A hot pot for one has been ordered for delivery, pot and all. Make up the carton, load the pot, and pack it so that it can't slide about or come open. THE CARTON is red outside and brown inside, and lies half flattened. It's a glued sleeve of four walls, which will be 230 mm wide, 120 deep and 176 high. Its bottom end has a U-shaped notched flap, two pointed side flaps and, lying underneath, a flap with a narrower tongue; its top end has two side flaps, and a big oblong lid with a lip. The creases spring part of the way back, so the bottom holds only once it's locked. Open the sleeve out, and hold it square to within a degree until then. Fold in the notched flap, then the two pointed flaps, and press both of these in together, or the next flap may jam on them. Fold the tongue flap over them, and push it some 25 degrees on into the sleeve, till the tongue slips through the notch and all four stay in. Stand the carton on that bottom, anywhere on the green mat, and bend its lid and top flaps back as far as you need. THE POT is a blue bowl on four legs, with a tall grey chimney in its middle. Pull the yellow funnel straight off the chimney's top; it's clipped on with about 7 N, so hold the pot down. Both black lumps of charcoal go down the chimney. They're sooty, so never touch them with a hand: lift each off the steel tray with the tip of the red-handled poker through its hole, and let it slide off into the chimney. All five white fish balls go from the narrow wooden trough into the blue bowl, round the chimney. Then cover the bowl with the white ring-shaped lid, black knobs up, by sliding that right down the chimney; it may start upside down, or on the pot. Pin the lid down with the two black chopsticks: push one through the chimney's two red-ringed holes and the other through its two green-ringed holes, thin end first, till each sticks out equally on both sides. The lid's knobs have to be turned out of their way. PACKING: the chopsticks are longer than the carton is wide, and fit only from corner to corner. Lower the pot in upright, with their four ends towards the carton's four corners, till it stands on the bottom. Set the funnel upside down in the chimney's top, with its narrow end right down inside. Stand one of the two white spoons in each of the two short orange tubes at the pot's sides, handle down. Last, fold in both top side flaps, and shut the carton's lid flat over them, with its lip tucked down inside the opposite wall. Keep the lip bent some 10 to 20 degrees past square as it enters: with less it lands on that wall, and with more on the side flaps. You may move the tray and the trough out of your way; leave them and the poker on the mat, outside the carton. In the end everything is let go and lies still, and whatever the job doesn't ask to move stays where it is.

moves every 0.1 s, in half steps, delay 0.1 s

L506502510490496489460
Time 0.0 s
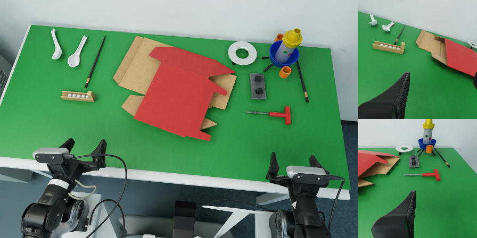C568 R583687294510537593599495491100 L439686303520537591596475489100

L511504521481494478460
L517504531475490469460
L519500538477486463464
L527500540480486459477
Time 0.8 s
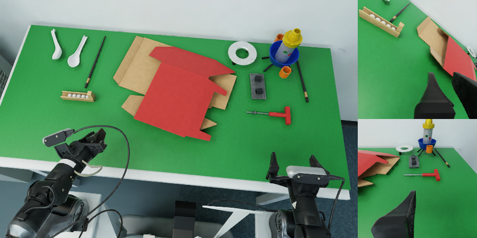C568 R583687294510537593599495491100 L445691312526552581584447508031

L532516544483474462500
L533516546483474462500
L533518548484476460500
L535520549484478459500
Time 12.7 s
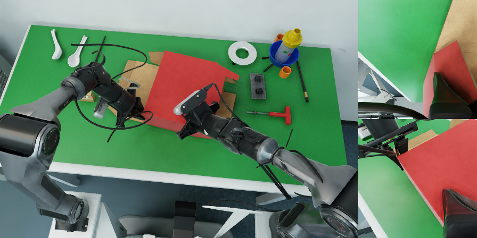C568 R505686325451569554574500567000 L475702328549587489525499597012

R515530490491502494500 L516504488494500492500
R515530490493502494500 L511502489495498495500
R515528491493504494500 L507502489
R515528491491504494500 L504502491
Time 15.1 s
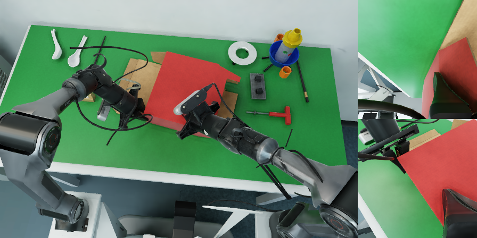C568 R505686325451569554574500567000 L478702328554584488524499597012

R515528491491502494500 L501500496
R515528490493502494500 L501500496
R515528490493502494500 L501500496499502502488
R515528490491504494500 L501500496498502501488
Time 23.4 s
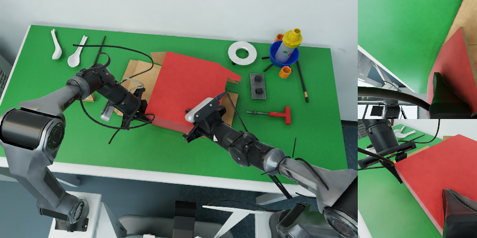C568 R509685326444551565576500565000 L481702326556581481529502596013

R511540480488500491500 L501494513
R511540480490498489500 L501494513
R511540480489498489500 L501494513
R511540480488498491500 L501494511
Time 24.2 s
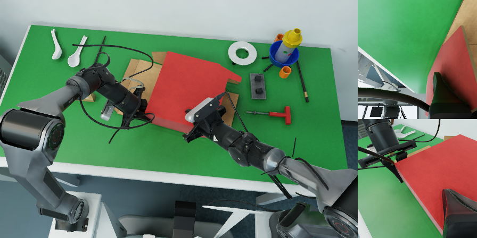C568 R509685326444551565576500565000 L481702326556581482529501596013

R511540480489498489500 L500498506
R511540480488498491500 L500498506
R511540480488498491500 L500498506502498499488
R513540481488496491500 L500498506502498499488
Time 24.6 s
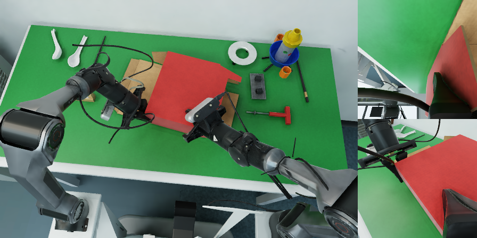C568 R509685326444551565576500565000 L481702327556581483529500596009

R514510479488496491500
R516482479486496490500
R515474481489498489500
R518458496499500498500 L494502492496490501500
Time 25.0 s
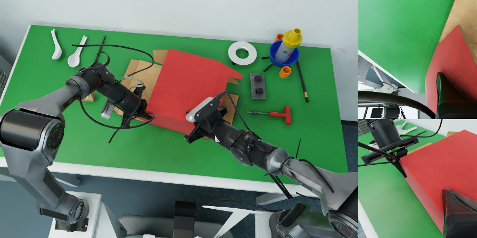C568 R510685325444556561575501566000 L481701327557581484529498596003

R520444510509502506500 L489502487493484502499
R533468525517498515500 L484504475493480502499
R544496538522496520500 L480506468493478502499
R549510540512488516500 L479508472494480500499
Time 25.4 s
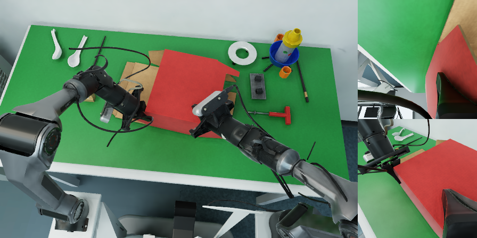C568 R514678328443550565576501565000 L480701325558581487523500597003

R545516535504482507500 L483510479496486501499
R538512527495482503500 L488510484496490501499
R528510520496484499500 L491510487498492501499
R521502516498488499500 L490508489498494501499
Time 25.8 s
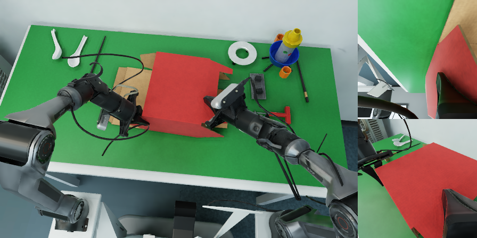C568 R523680335437545563571503570000 L479701322558581490516500599003

R517498515497492497500 L492508492496496501499
R513498514495496495500 L494506492
R511498513496498493500 L494506492
R511500511496500491500 L494506492
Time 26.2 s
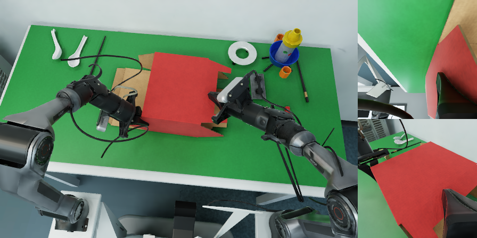C568 R525679338435547559568502573000 L478701322559581491515500599003

R513500514496502491500 L494506492
R515502514496502491500 L494506492
R515502514496504491500 L496506493
R512504509498504493500 L498506493
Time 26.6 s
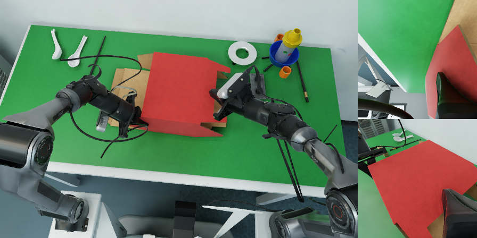C568 R526679339436551558567501574000 L478702322559581491514501599003

R509504506 L498504493
R507504504 L497504495
R507502504 L497506495
R507502504 L498506493
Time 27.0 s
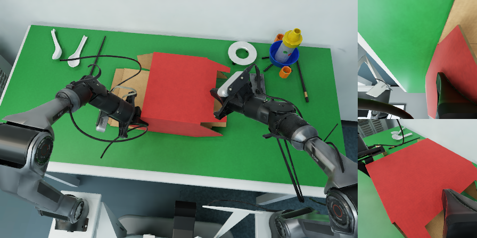C568 R527679340437552558568501573000 L478702322559580491514501599003

R507502504 L498504493
R505502503 L498506493
R505502503 L497504495
R505502503 L498504493
R505502503 L497506495
R505502503 L497506495
R505502503 L498504493
R503502503 L498504493
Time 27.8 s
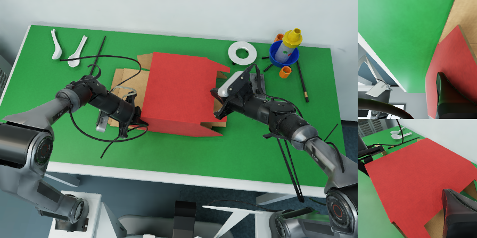C568 R527679340437552558568500573000 L478702322559580491514501599003

L497506495
L498506493
L498504493
L499504496
L497506495
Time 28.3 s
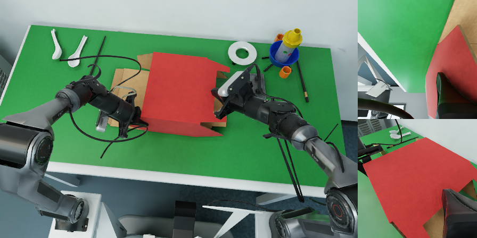C568 R528679340438553558569500573000 L478702322559580491514501599003

L497506495
L497504495
L499504496
L500506494
L498506493
L497504495
L497506495
R497522505500498500500 L499504496
R493542513500496500500 L500506494
R487558511503490503500 L497506495
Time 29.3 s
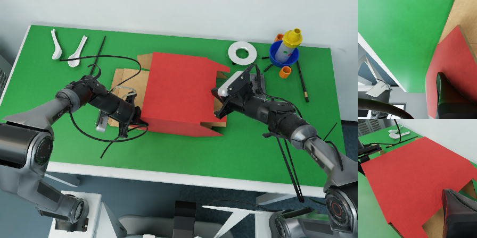C568 R528681341439553559569500572000 L478702322559580491514501599003

R480564505508486508500 L497504495
R478562496511484513500 L500504494
R475564491511484513500 L500506494
R462556488507484512500 L500506494
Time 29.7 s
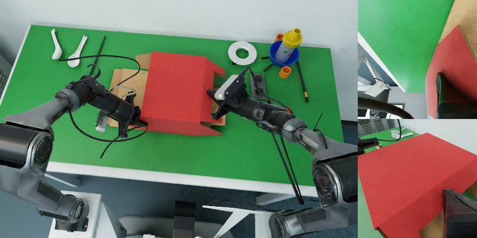C568 R525689344433546558565499576000 L477702322559580492512501599003

R452544487506482510500 L500504494
R442528485504482509500 L500504494
R430514482504480507500 L502506492
R424500482506480508500 L504504493
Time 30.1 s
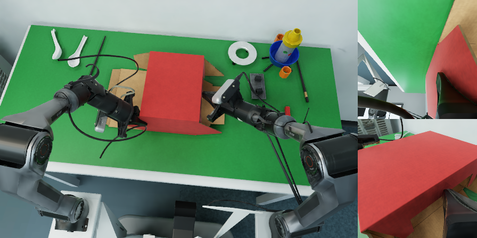C568 R521695346429541557563500578000 L477702322559580492510502599003

R420488481508478510500 L504504491502506501499
R434482483508482508500 L506504491502506501499
R452478485508484508500 L506506491502506501499
R495476486507490506500 L506504493500506500499
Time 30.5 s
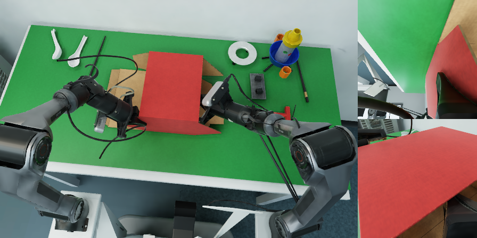C568 R514698345426541553559501581000 L476702322559581492510502599003

R526478486503494503500 L508504494500506500499
R543480487502496501500 L508504494500506500499
R562484492500498500500 L508504494500506500499
R573490497499500498500 L508504494500506500499
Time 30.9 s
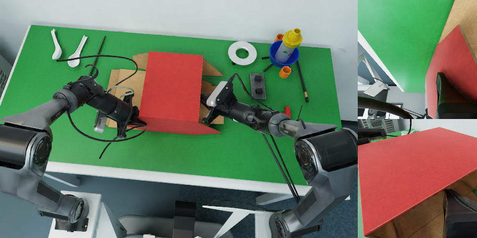C568 R519696344426541553558500582000 L476702322559580493510502599003

R575496497497502497500 L506504493500506500499
R573502507497500497500 L505504495
R570504517497496497500 L503504497
R571504529 L503504497
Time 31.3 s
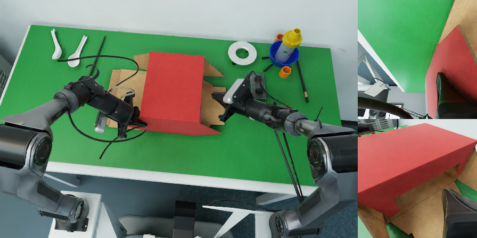C568 R532696347428544554560499580000 L477702322559580492511502599003

R548502521498496499500 L503504497
R540512527500492500500 L503504497
R541518540499490502500 L503504497
R548522552501490504500 L503504497
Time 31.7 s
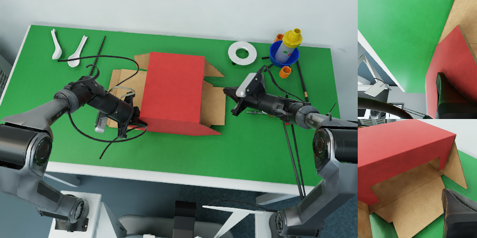C568 R541698353429546553559499581000 L477702322559580492511502599003

R536516534499492504500 L501504498
R530516537501490504500 L501504498
R527516546503490505500 L501504498
R528518551503490505500
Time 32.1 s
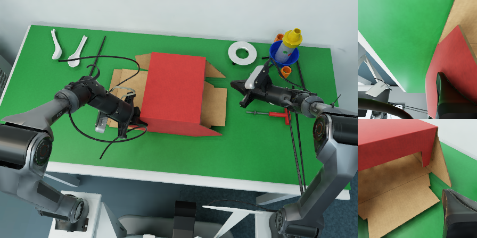C568 R548702361426545551557499582000 L477702322559580492512501599003

R523514537501492504500
R508508531500492506500
R495502528502492507500
R489500526502494507500
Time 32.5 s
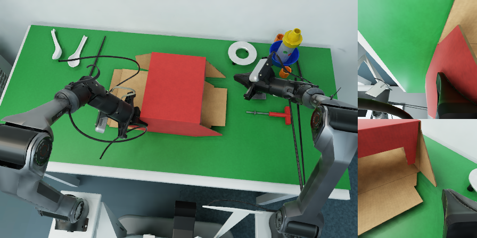C568 R552705369424543550555499584000 L477702322559580492512501599003

R488500522502494507500
R488498515502494507500 L499504498
R486498513500494506500
R487496511500494506500
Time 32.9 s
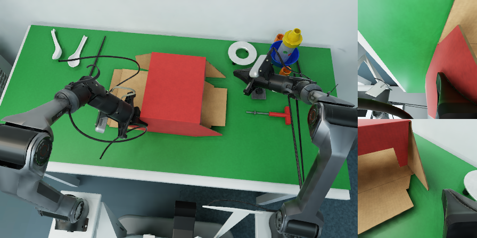C568 R552706374424541550554498584000 L477702322559580492512501599003

R487496511500496506500
R487496509502496507500
R488496505501496504500 L499504498
R489494501501496504500
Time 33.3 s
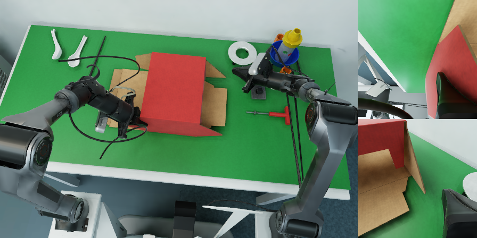C568 R551707377423539550554499584000 L477702322559580492512501599003

R490492499
R490492497
R491492496
R491492496
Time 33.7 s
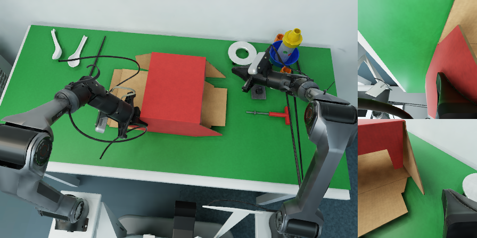C568 R551707377422539550553499584000 L477702322559580492512501599003

R491492496 L499504498
R491492496
R493492496 L499504498
R493492496
R493494496
R495494497
R495494497 L499504498
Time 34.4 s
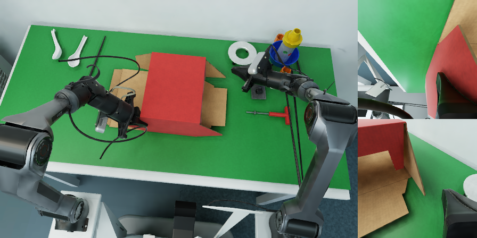C568 R550707377422538549553499585000 L477702322559580492512501599003

R495496497
R495494497
R495494497
R495496497 L499504498
R495496497
R495494497
R495494497
R495496497
R495496497 L499504498
R495494497
R495494497
R495494497
R495496497 L499504498
R465494499499492502500
R436496500499486502500
R440496499499488502500
R451506473497490495500 L499504498
R464514447494494490500
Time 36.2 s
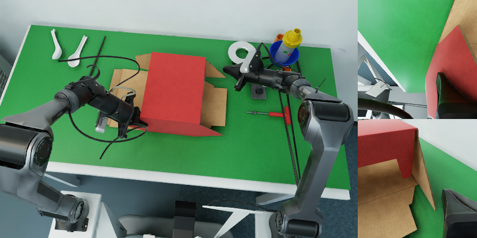C568 R542706377419537545548500588000 L477702322559580492512501599003

R467520431493500488500
R464520424497506489500 L499504498
R469516444498504493500
R458512456499508496500
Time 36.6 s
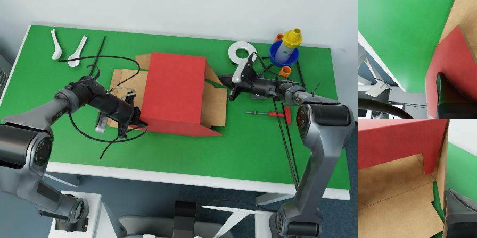C568 R536709367421543544548501587000 L477702322559580492512501599003

R444508460501512498500
R453506467501508498500
R444502479502506499500
R433500486501506498500
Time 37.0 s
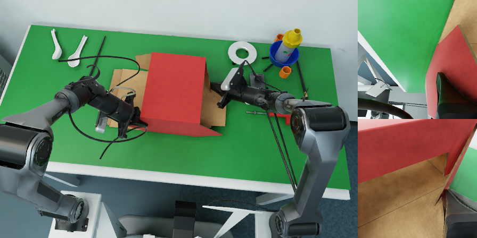C568 R529710362424543548554501584000 L477702322559580492512501599003

R420498491 L499504498
R417496494
R420496497
R421494502
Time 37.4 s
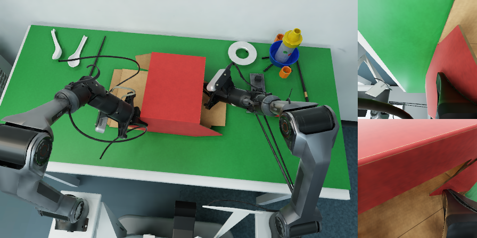C568 R519711362426545551557501582000 L477702322559580492512501599003

R440494501 L499504498
R464494497 L499504498
R510492486 L499504498
R546490475 L499504498
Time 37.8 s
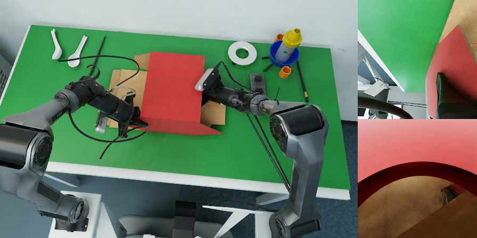C568 R511711362426545550556500583000 L477702322559580492511502599003

R567488464502500501500 L499504498
R557488472 L499504498
R557488472 L499504498
R563486465502498499500 L499504498
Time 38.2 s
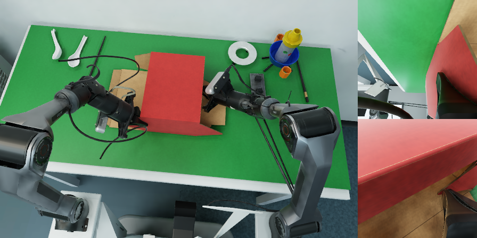C568 R520710359427545551558501582000 L477702322559580492511502599003

R575486458 L499504498
R554490467 L499504498
R552492460501496498500 L499504498
R555492448501498498500 L499504498
